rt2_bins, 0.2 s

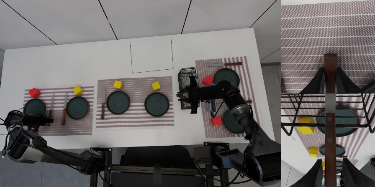R 279 -129 185, 8 61 -79, -100 5 -7, 25. L 208 626 26, 0 -8 -100, 8 99 -8, 15. Camera 146 -9 979, 20 8 -98, -5 -99 -9

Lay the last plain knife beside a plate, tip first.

0 127 128 128 127 129 129 218 127 127 120 134 122 130 229
